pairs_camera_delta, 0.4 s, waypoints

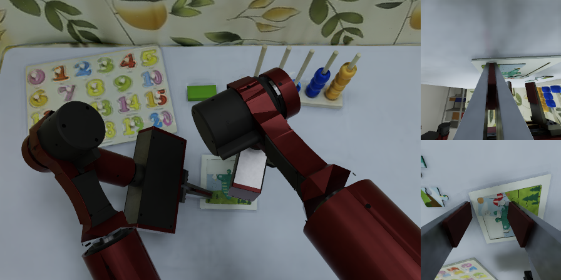R 64 46 652, -4 33 94, -23 91 -33, 47. L -13 100 639, 69 30 65, 10 -94 34, 0. Camera 655, 3 -35 -94

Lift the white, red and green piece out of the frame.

R: position x=+1 y=+1 z=+0 rotation rx=+0.1 ry=+0.9 rz=+0.2 grip=+1 | L: position x=+0 y=+0 z=+0
